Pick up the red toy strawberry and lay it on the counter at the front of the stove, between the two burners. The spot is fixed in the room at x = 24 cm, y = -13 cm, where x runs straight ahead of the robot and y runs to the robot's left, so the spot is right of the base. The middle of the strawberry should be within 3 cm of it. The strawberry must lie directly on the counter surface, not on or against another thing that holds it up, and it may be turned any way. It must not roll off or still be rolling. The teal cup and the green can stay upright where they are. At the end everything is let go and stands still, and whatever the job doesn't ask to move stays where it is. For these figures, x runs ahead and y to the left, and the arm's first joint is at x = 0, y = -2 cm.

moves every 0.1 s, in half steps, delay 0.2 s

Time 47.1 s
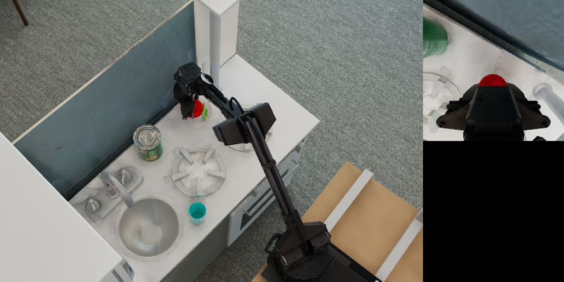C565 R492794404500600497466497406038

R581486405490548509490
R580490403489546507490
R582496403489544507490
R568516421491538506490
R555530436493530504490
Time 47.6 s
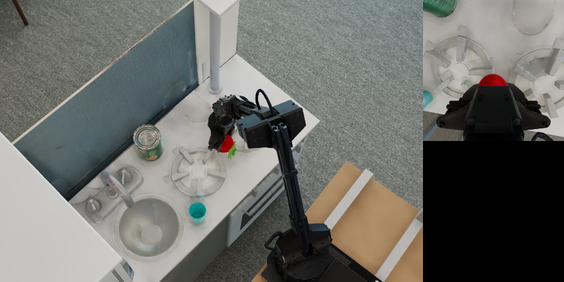C565 R511793379490599490433486427038

R529538467494516501490
R510542491496508501490
R502536500
R500526498
R499514502498502500519
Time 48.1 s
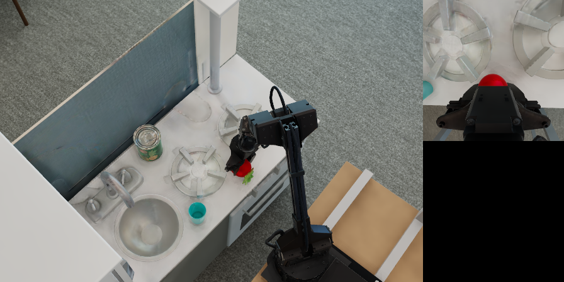C565 R519800370487598488424482437038

R499510502498502500519
R499506502500502500515
R499504502
R498504500
R498504500
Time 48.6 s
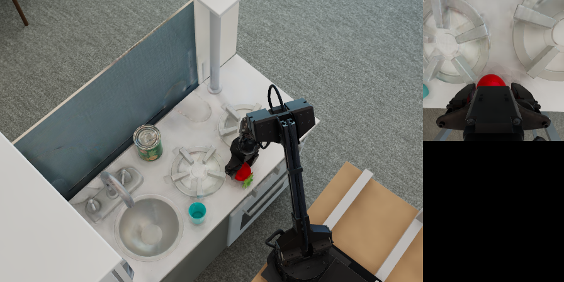C565 R519802371487598488424482438055

R499504502
hold
hold
hold
hold
R500488500
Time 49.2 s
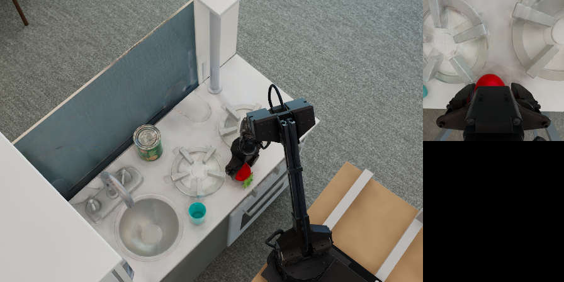C565 R519802371487598488423482439055

R505476495
R507456496
R508434500
R511426502
R510424506
R507442503
R504460501
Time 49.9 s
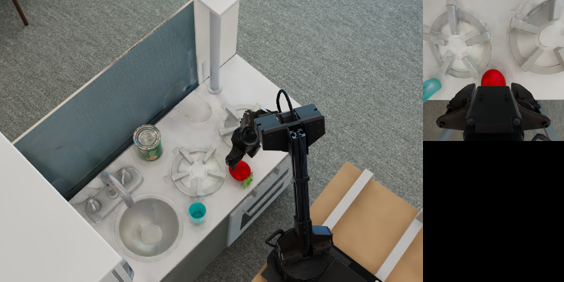C565 R519790372486598488423482439055

R505482497
R507492496
R507496494
R507496496
R507496496
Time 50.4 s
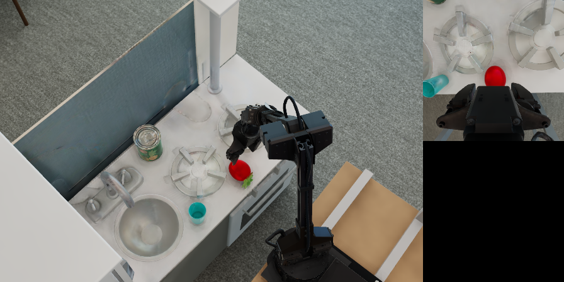C565 R519784373485598489423482439055

R505496495
R503498497
hold
hold
hold
hold
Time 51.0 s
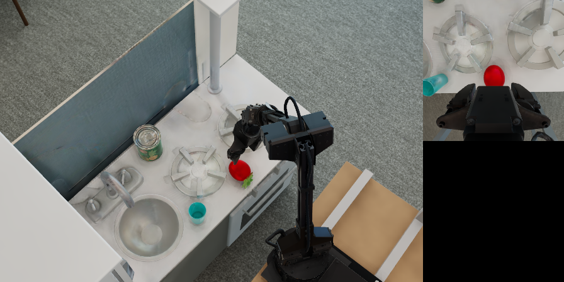C565 R520783373486598489423482438055

hold
hold
hold
hold
hold
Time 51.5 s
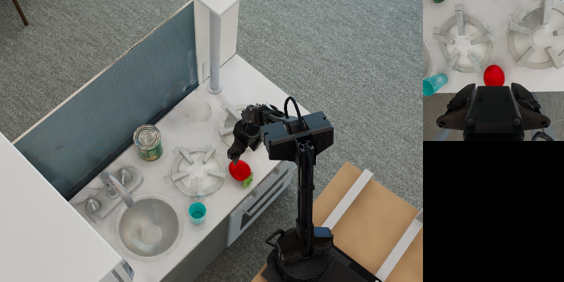C565 R520783373486598489423482438055

hold
hold
hold
hold
hold
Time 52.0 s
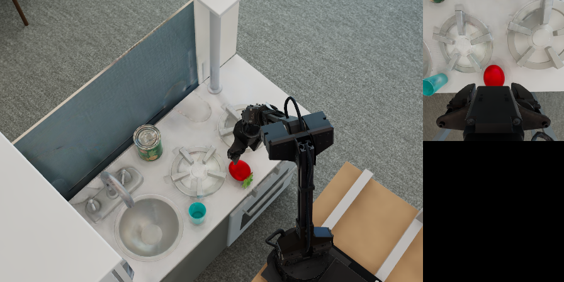C565 R520783373486598489423482438055

done
